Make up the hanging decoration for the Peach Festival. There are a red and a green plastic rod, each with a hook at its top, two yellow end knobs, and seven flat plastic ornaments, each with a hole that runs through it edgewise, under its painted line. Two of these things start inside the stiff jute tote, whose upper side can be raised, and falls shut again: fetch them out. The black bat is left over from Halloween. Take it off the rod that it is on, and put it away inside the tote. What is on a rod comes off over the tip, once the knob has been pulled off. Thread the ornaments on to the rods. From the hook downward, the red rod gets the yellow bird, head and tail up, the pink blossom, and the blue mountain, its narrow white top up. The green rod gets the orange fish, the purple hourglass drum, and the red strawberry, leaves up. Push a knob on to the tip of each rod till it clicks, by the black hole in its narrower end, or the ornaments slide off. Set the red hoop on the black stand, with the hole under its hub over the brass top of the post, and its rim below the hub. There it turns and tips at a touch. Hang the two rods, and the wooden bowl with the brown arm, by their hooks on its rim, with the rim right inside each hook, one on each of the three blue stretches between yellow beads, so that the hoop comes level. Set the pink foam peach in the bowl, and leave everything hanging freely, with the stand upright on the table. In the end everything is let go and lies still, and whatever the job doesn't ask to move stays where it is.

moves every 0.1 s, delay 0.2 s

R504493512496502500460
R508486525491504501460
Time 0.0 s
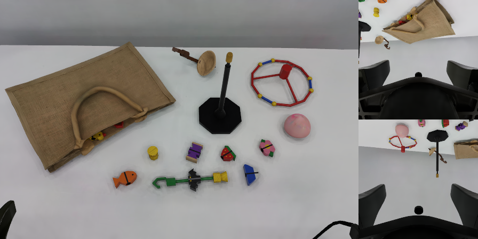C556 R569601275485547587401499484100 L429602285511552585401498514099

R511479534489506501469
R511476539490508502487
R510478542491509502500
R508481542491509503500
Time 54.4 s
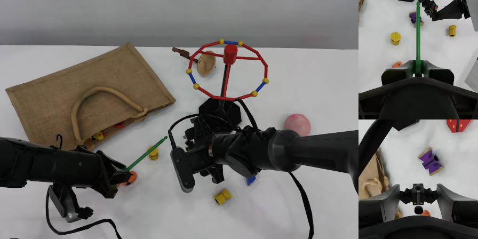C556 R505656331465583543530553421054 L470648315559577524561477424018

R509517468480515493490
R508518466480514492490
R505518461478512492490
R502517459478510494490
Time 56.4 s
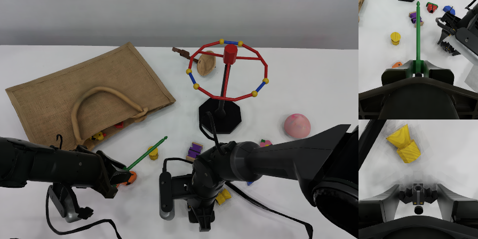C556 R506674304486599497504498400054 L470648315559577524561477424018

R502502497
R502502497
R502502497
R502502498
R502502498
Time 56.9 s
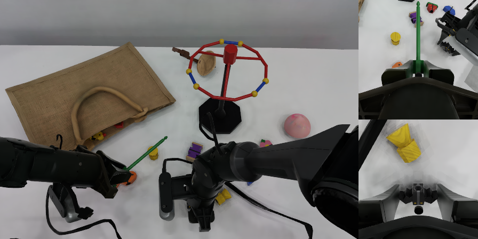C556 R506674304486599498505498400054 L470648315559577524561477424018

hold
hold
hold
R500500500500501500516
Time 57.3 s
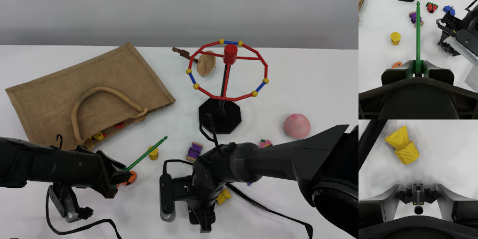C556 R507674303486599497506498400054 L470648315559577524561477424018

R500500500500501500516
R500500500500501500513
hold
hold
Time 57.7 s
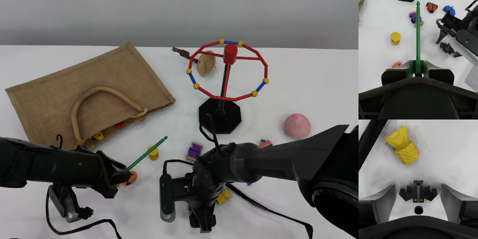C556 R507674303486599497506498400068 L470648315559577524561477424018

hold
R499488501500502500500 L487503507501501501490
R498476502500503500500 L474505514501501502490
R498467502500504501500 L465507519502501503490
R491471505501507502500 L462508520502502503490
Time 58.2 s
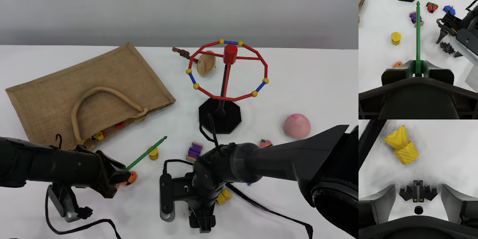C556 R506674303486599497504498400068 L470648315559577524561477424018

R485480508501510503500 L461509520502502503490
R481487510502513503500 L462508520502502502490
R480489510502514503500 L461508520502502502490
R479491511502515503500 L461508519502502502490
